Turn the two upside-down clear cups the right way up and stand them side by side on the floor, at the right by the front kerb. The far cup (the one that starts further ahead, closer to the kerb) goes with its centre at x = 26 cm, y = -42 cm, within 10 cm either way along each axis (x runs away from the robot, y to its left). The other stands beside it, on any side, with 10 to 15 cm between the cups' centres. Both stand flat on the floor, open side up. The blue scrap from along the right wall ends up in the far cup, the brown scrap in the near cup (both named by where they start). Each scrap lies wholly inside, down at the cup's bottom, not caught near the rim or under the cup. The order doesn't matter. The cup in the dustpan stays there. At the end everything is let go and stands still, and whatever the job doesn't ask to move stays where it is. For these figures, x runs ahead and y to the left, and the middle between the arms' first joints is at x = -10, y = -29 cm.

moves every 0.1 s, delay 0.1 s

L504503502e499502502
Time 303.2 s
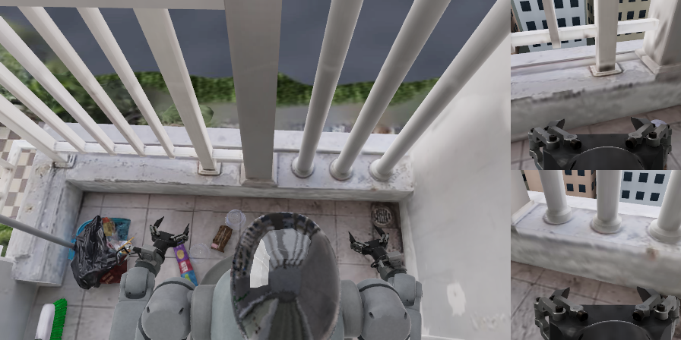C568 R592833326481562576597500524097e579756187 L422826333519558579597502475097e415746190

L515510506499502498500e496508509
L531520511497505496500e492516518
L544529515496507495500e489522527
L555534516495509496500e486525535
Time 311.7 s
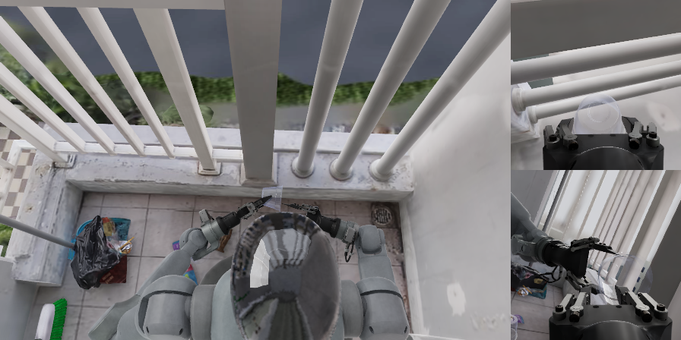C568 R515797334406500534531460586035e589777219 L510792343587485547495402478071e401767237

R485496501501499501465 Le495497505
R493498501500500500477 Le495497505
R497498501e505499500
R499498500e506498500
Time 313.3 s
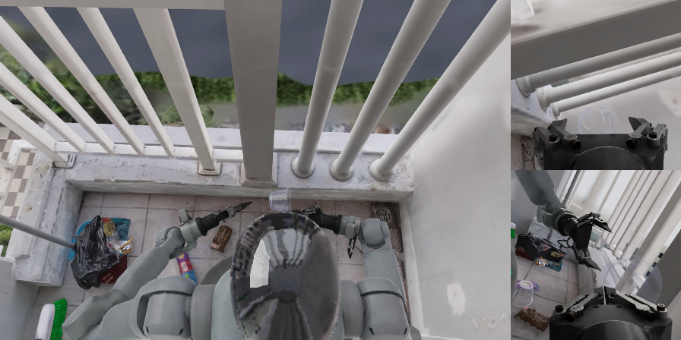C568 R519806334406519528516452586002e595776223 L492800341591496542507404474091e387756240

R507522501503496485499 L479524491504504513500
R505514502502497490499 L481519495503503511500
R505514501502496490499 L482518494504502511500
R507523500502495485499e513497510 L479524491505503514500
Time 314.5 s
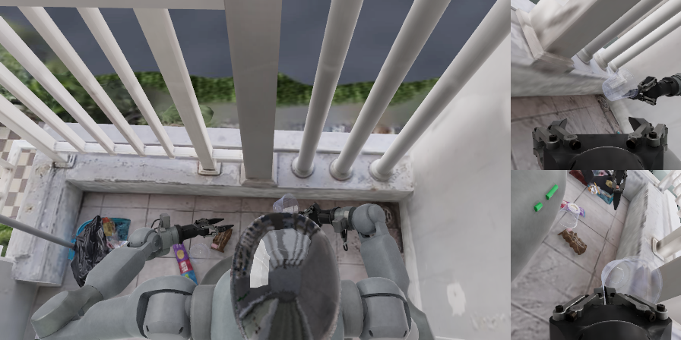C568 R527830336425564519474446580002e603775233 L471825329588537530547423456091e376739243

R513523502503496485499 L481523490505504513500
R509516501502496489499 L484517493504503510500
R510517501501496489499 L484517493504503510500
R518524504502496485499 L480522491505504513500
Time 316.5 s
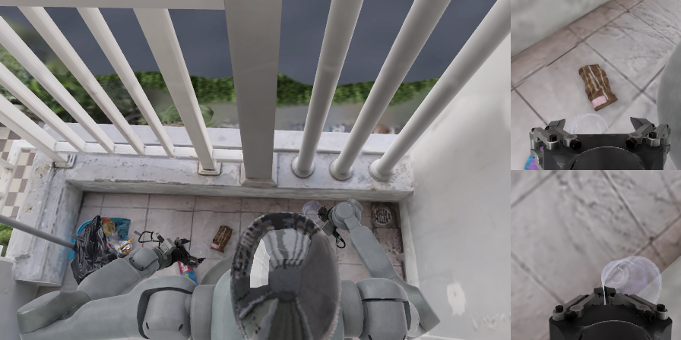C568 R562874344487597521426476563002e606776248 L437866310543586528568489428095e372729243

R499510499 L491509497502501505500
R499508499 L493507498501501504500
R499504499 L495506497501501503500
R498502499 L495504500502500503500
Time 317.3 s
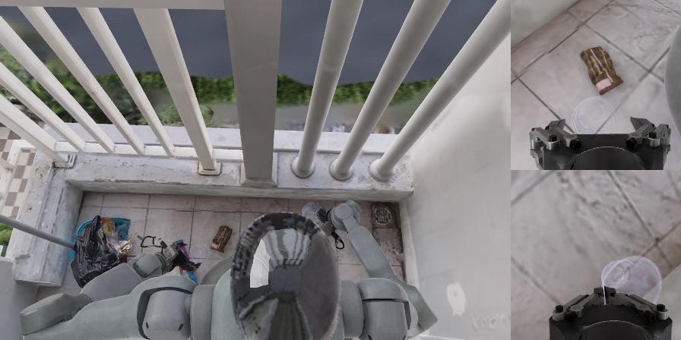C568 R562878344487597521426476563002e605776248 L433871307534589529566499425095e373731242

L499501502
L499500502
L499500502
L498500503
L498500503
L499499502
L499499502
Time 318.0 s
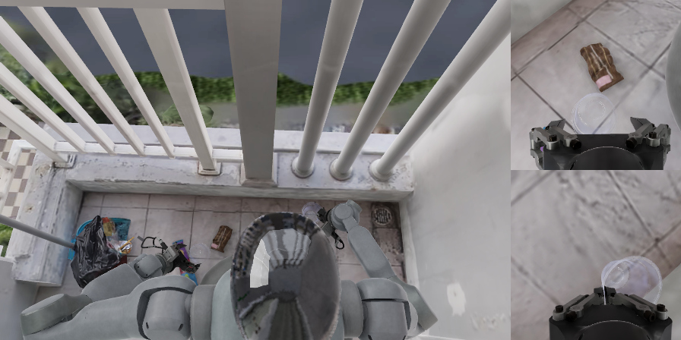C568 R562878344487597521426476563002e605776248 L432872307534590529566500425095e373731242

L499499502
L500499502
L500499502
L500499502
L499500502
L499500502
L499500502
L499500502
L499500502
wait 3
R500499500500500500526 L502506503
R500499500500500500526 L504512505
R500499500500500500520 L504516504
R500499500500500500506 L503517503
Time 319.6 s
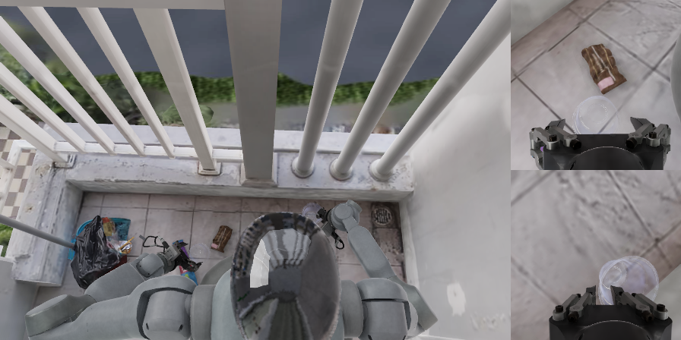C568 R562878344486597521426476563024e605776248 L433875309534589530566500425095e374735241

R500488500 L503517503500500500495
R500478499 L504516503500500500495
R501468500500500500507 L502511502499500501463
R502464500500500500507 L501506501499500501465
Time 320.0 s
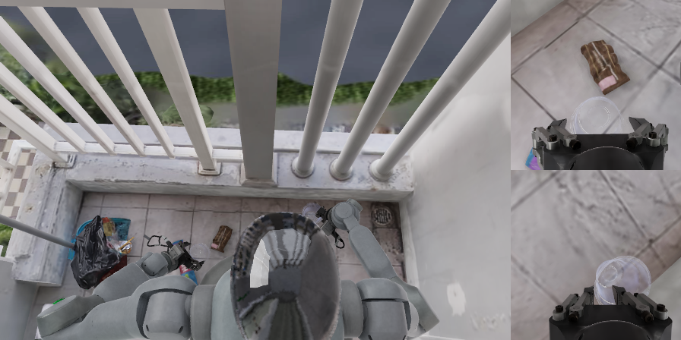C568 R561872344486597520426476563027e606776248 L435881310534589530566500425086e378741241

R501468502501500500505 L500503501500500500476
R489475500500501505500 L501502499500500500488
R476479498499503510500 L500502498500500500488
R480484499499503509500 L500502498500500500488
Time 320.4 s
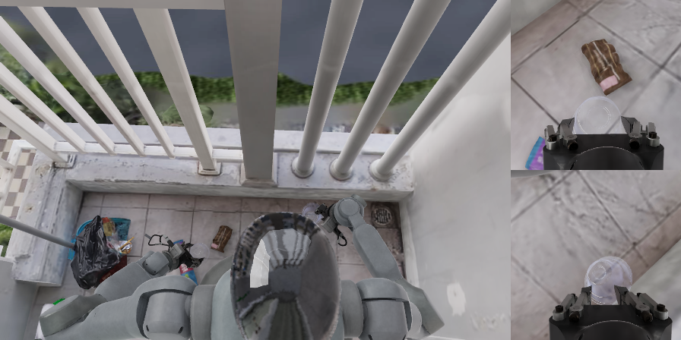C568 R558861343481596519429473565033e608774246 L435882311534589530566500425069e378743241

R477484499499503510500 L500500498
R473482499499503512500 L500498497
R477485499499502509500 L500498497
R475483499498503510500 L500488499
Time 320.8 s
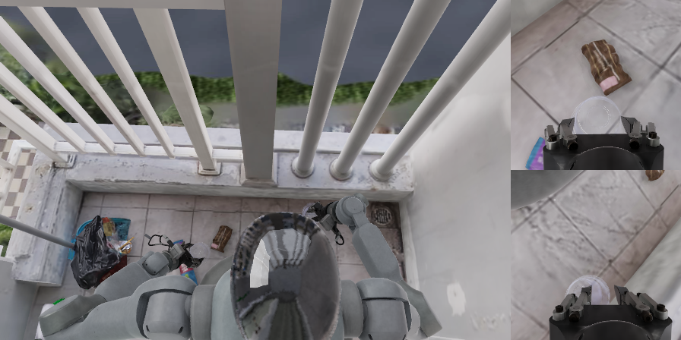C568 R547854343467593518436464568033e606775245 L435881311534589530566501425069e378742242

R466478499498504514500 L499478501
R467478499499505514500 L503469506499500498490
R472482498498504512500 L509466506499500495490
R477485499498503510500e498501498 L510468506499500495490
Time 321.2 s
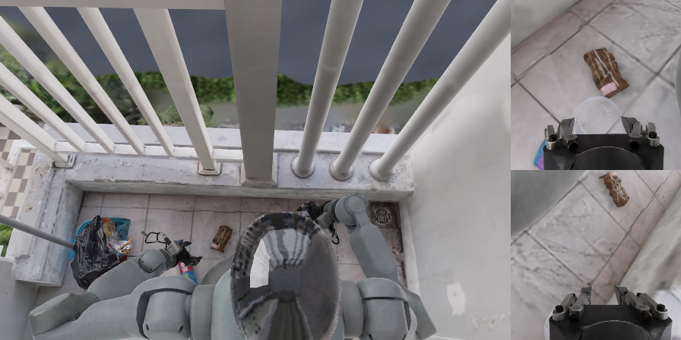C568 R535846341452586517447456572033e603777243 L435872312535589529566498425069e375736243

R478482499499504512500e499500497 L519470506497499490490
R475477498499504514500 L530468509496499484490
R478477497497504515500 L531468513497499482490
R479476498498505516500 L530468515497498483490
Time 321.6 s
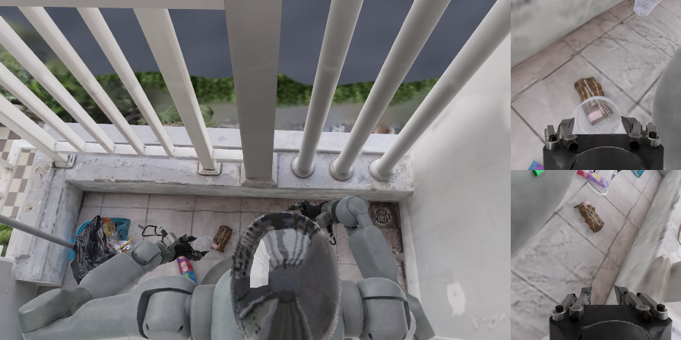C568 R524837340437576517460449576033e602777241 L445859315550582526566483427069e372730244

R485478498498505515500 L528470514496498483490
R488478495497504515500 L529469514496498482490
R493477497498505515500 L528470514496497483490
R497480496498505514500 L529470514496498483490
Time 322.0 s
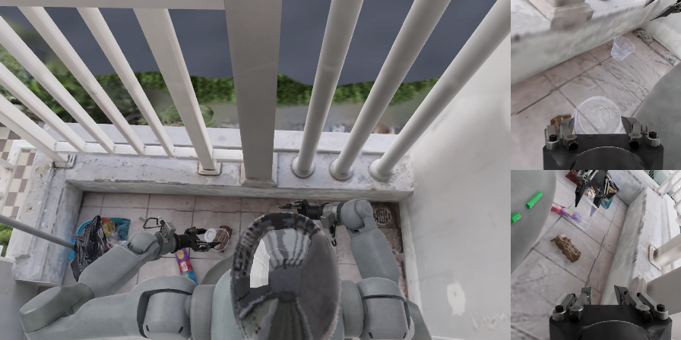C568 R517827339422560519477445580033e600777237 L457846320570568523560462430069e373732245

R502480495497505514500 L530470513496498483490
R505480496497505514500 L528471514496498483490
R508481495497505514500 L529470513496498482490
R509481495497505514500 L529470514496497482490
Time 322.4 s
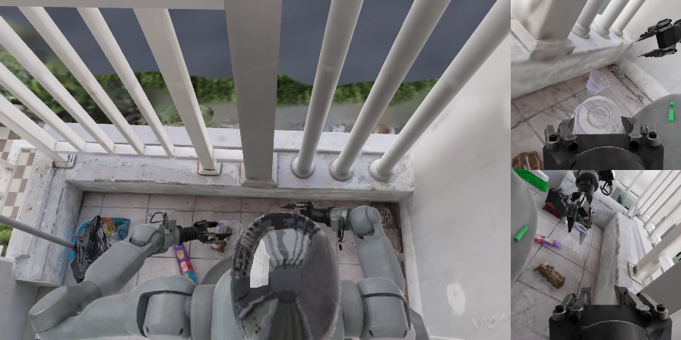C568 R516817337412542522495445583033e600776231 L470833326585548522549444434069e376739246

R509481495497505514500 L529471513495498483490
R509481495497505514500 L529470513495498483490
R509482494497505514500e506492488 L529470514496498483490
R509482494498504514500e505493488 L530471512496498482490
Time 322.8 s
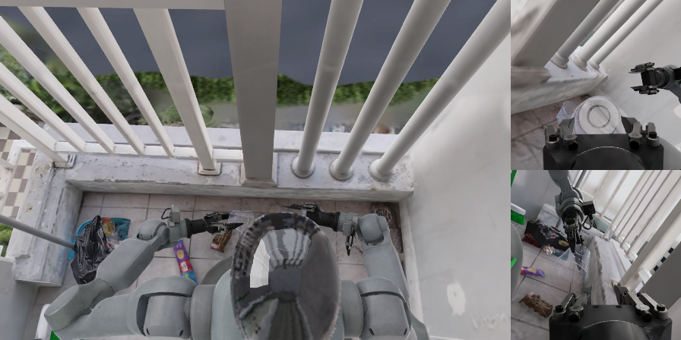C568 R518806335406523527512449585033e600774226 L483820331594526523535429439069e381748247

R508484494497503512500 L527473511496498483490
R507486495497504511500 L525476509496498485490
R506490496498503509500 L519482507497499489490
R504493497498502507500 L519481507497499489490
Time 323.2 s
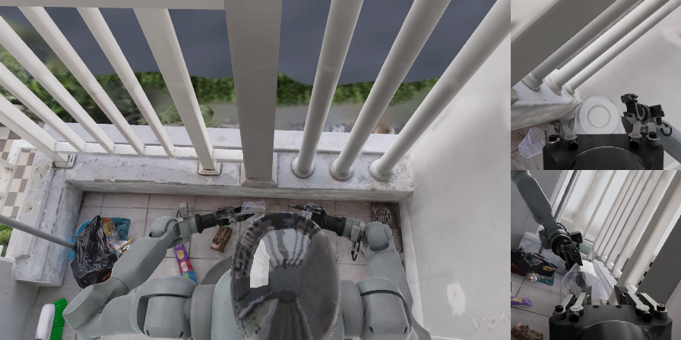C568 R521799333405506531525455586033e601772221 L494808336597505524518420443069e388757248

R504493497499502506500 L521478509496499487490
R503495497499502505500e490502493 L520481507497499489490
R502499499e489504495 L516485506497499491490
L514486505497499491490
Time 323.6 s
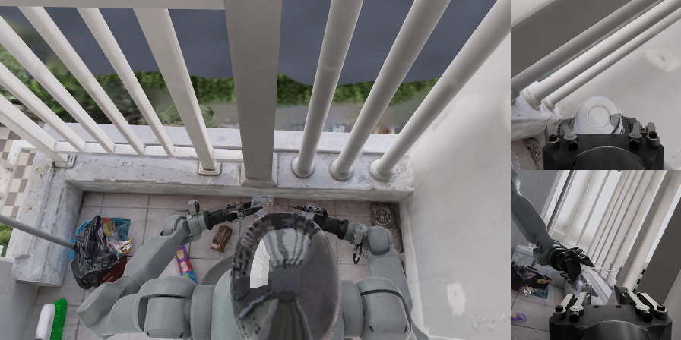C568 R522796332406499533530459586033e599772219 L501800339596490526506416447069e394763249

L513488504498499492490
L511491504498500494490
L508493503498500496490
Re490504498 L506493502499500496490
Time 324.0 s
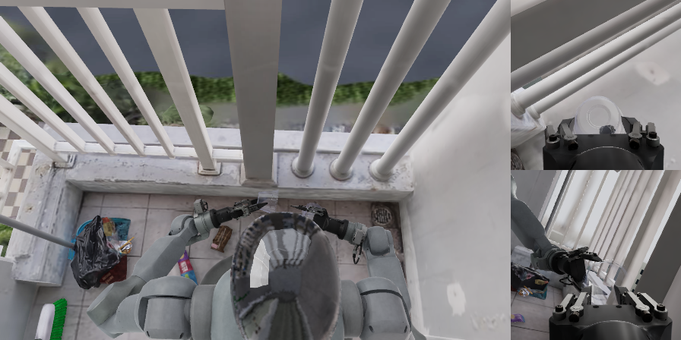C568 R522795332406499533531459586033e598773219 L506795341594481527498414449069e398767250

Re488505498 L506495501499500497490e508506498
L506495502499500497490
L504496502499499497490
L504496501
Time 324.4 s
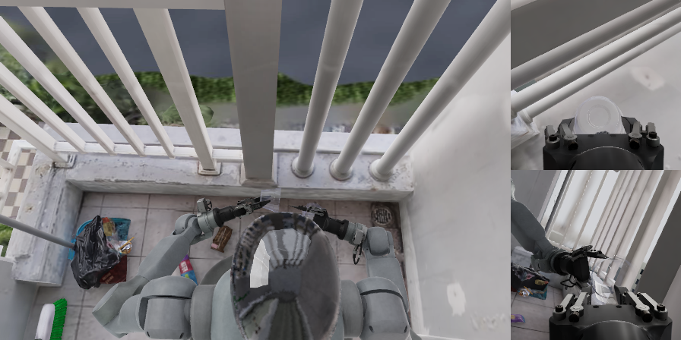C568 R522795332406499534531459586033e595774219 L509793342593477528494414450069e401769250

L504496502499500497490
L502496501
Re494502499
Re494502499
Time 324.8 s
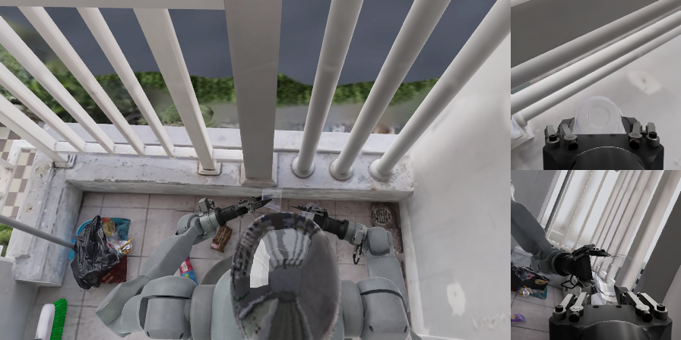C568 R522796332406499533531459586033e595774218 L510792343592474528491414450069e402771250

hold
hold
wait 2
R489500501
R479501503
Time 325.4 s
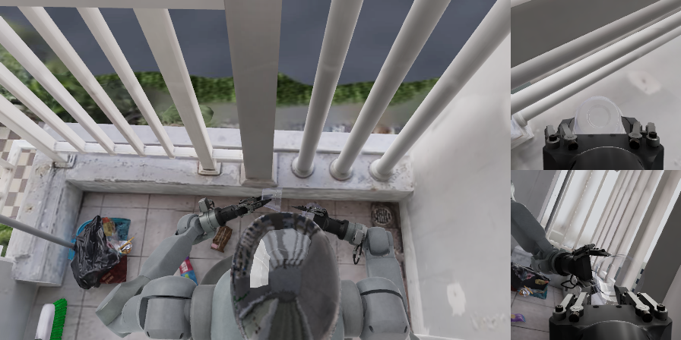C568 R522796332406499534531459586033e593775218 L510792343592474528491414450069e402770250

R472497503
R471497503
R477497502500500501467
R484496502500500501467
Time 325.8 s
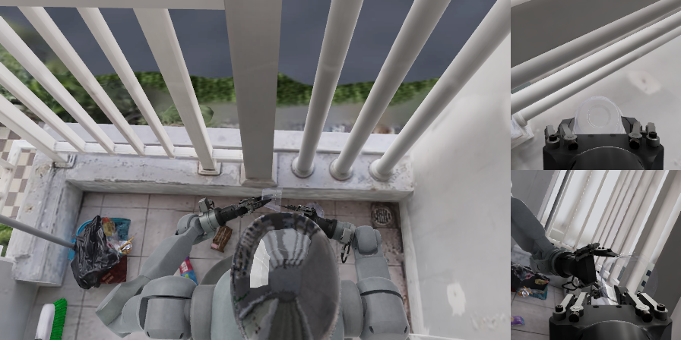C568 R512797333406500534531460586028e588777219 L510792343592474528491414450069e402770250

R493497501501500500478e503500502
R497497500e506499502
R498498499 L502501499
R498498499 L502501499
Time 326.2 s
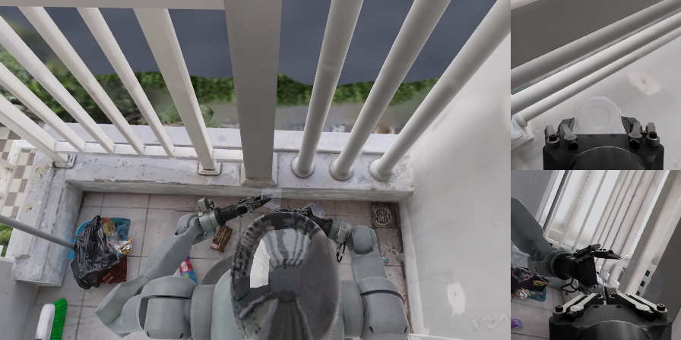C568 R510797334406500534532459586003e587777219 L509791343592474528491414451069e402770250

R498498499 L501501499500500500523
R498498499 L500501499500500500523
R508498497 L495500500500500500517
R519498497 L490500501
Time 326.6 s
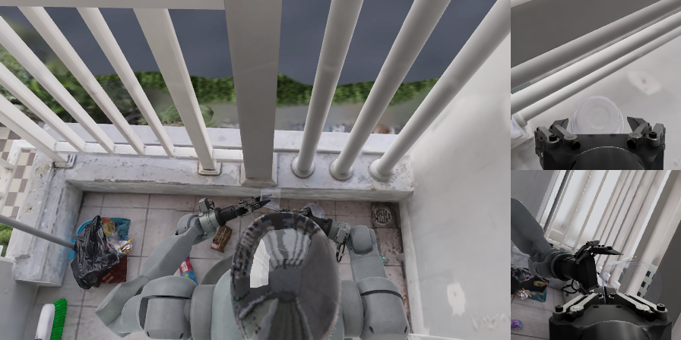C568 R510796333406499534531459586002e588777219 L509791343592474528491414450089e402770250

R526506488499500496499 L484501503
R528512479499500493499 L481502504
R522510480499499494499 L484502504
R520510480499500493499 L484502504
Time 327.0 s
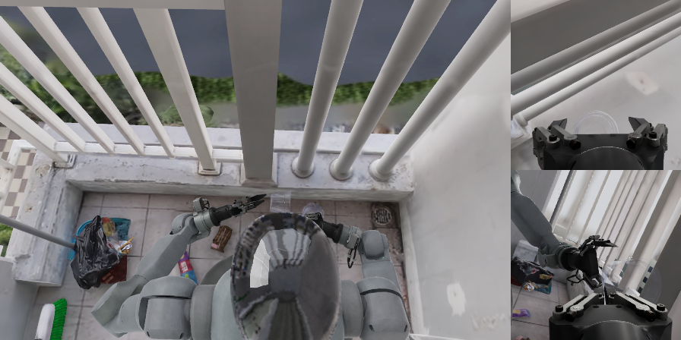C568 R519798328406504533529458586002e593772214 L504791343593474528491414450091e400769250

R521513476500500491499 L482501504
R523515473499500490499 L479501505
R516508484499500494499 L486500504
R518511490500500492499 L485500504
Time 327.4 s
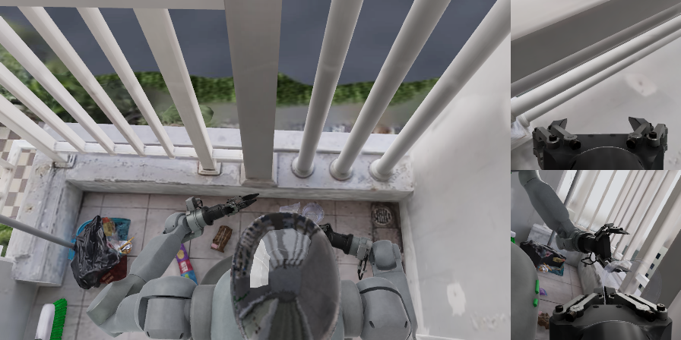C568 R527804319407515533524456587002e597766207 L498792344593474528491414450091e397767250

R524519490500499488499 L481498504
R525520489499500487499 L479499505
R524521498499500486499e504495497 L479498505
R525523506498500485499 L477498504
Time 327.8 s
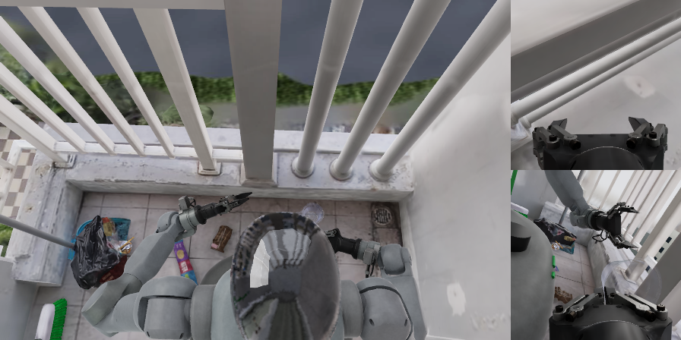C568 R535811316410530532516454587002e600763204 L492791344593474528491414450091e395764251

R521518508499500488499 L480498504
R520518509500499488499 L483499504500499501506
R522523511499499485499 L482498504500499500506
R520519510499500488499 L483498504
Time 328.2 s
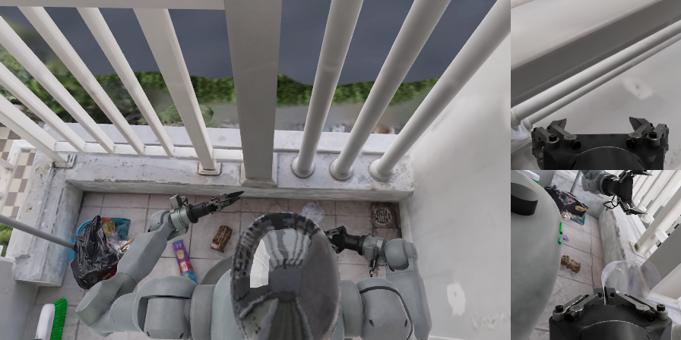C568 R544821319418548531506453588002e602763207 L484790345593474528491414450094e392762251

R519519509499500488499 L487499503
R523524511499500485499e513499511 L489499503e493492504
R519519510499499488499e514498511 L490500503e493493505
R519519508498499488499 L495500502
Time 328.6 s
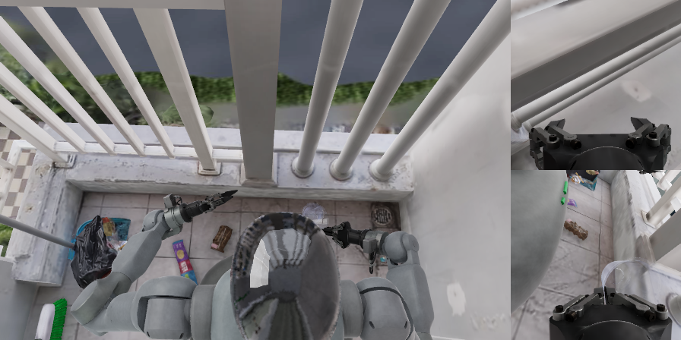C568 R553830324429563531497453588002e604764211 L480789346592474528491414450096e390760251

R523524509498500486499 L498500501
R518520508499499488499
R518521508499499488499
R522524510498500486499
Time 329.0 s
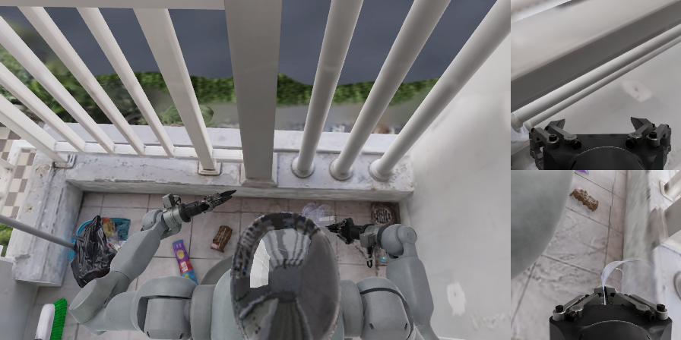C568 R561838327442576529488456589002e607765216 L479789346592474528491414450096e389759252

R518521509498500488499
R518521508499499488499
R522525509498499486499
R518520508498500488499 Le497496504
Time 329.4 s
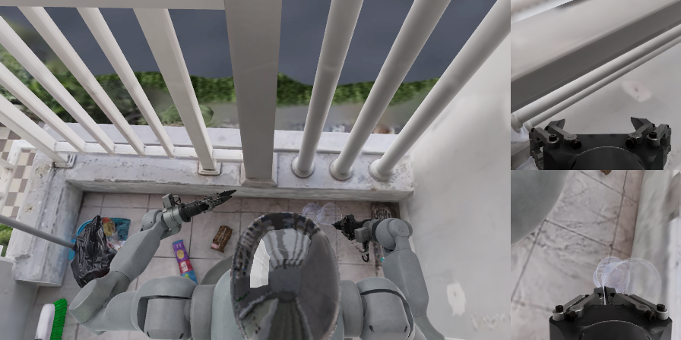C568 R570848332458586528479461590002e607768221 L479789346592474528491414450096e389759252

R517520508498500488499 Le496496504
R521525508498499486499
R517522507499499489499
R517522507498500489499
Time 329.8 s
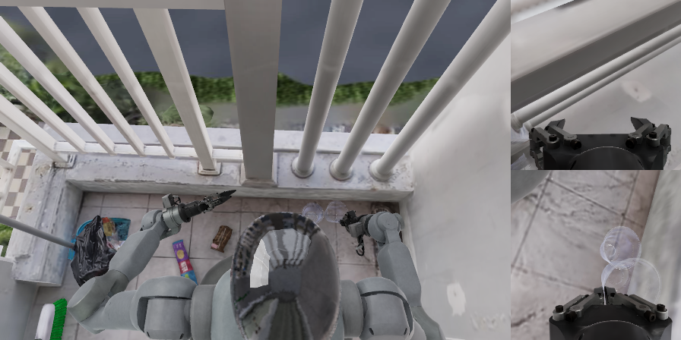C568 R578856336475593527472467590002e608770227 L479789346592474528491414450096e388758253

R521525509498500486499
R516522507498500488499
R509523503498500493499
R506523502499500495499e499503510
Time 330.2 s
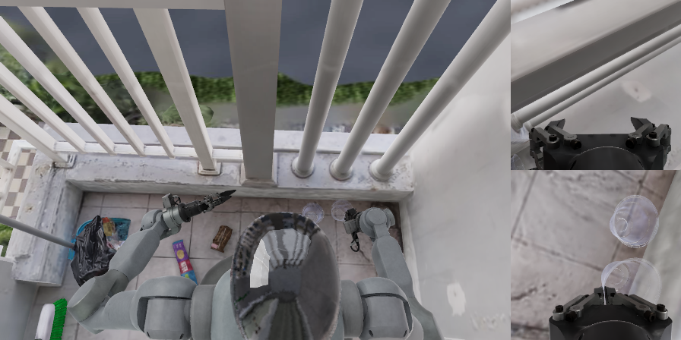C568 R586865340492596525466473590002e607773233 L479789346592474529491414450096e388758253

R505521501499500496499
R505518499499499497499
R505513501499500497499
R501511499
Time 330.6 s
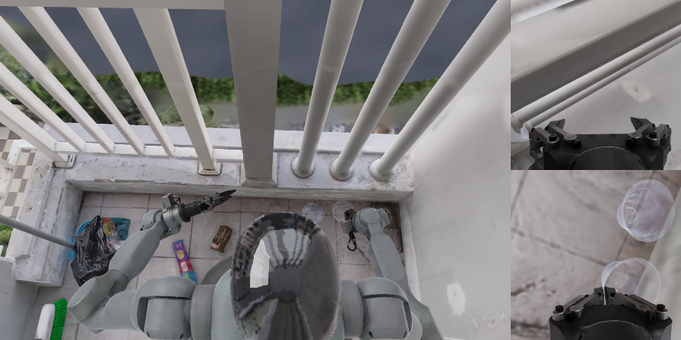C568 R589872341497597525464476590002e606774236 L479789346592474529491414450096e388758253

R499509499
R500509498
R500508499
R499508499
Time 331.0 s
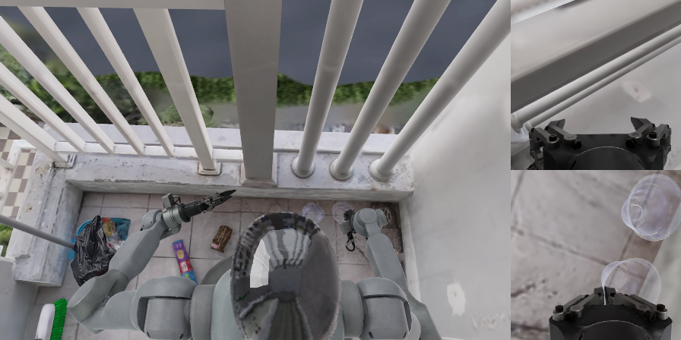C568 R589875341498597524464477590002e605775237 L479789346592474529491414450096e388758253

R499508499
R499507499
R499504499
R499502499 Le497497503
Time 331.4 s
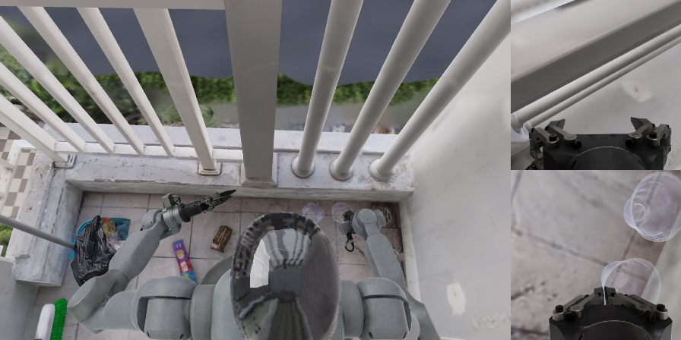C568 R589877341498597524464477590002e605775238 L479789346592474529491414450096e388758253

Le497497503
hold
hold
hold
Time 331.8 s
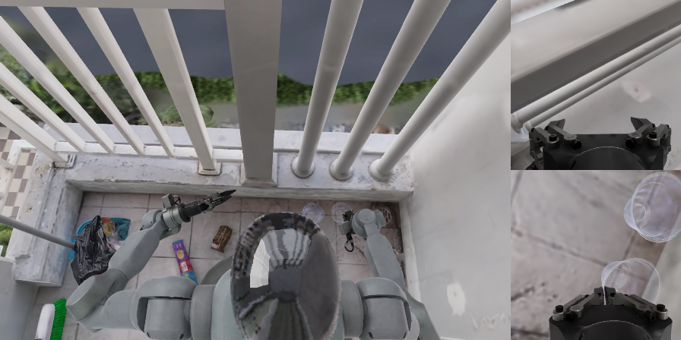C568 R589878341498597524464477590002e604775238 L479789346592474529491414450096e388757254

R500500500500500501526
R500500500500500500526
R502500500500500500520
R501500500500500500506
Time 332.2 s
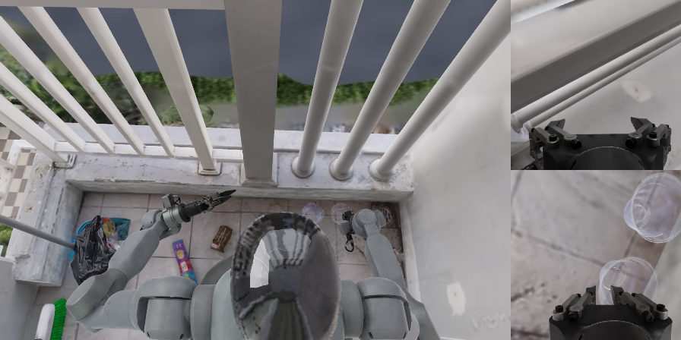C568 R588878341498597524464477590024e604775238 L479789346592474529491414450096e388757254

R501488499
R502477499
R502470501501500500494
R503470501501500500494
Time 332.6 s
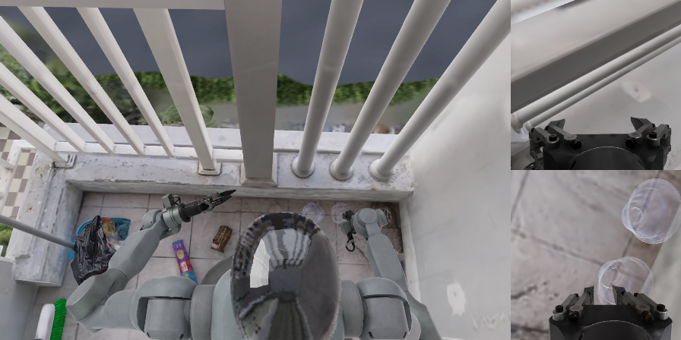C568 R588873340497597524464477590026e606774237 L479789346592474529491414450096e388757254

R502482500
R502493501
R502499499
R502499499
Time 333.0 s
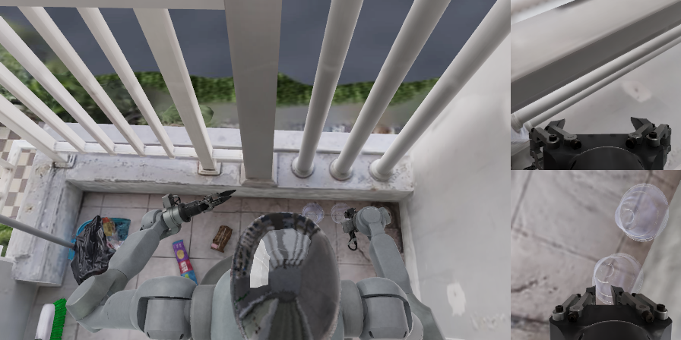C568 R588867341497597525464476590021e607773235 L479789346592474529491414450096e388757254

R502499499
R502499499
R502499499
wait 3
R506504492499502499500e497501495
R521515468495508499500e489501480
R540529434491516498500e479500461
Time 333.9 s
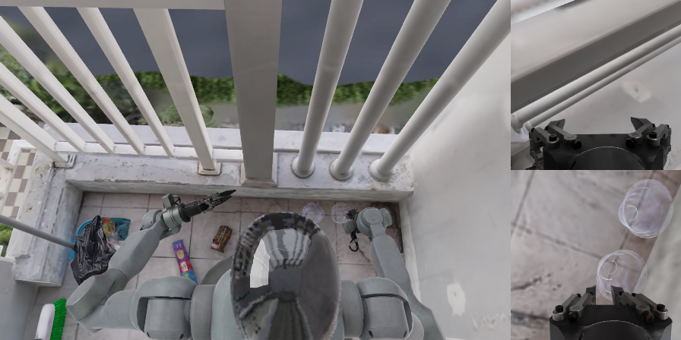C568 R591868338499597523466478592021e606772232 L479789346592474529491414450096e388757254

R558538398486522496500e471495446
R568538367482526494500e466488438
R571527348481527492500e465481437
R541513405489516495500e478487462
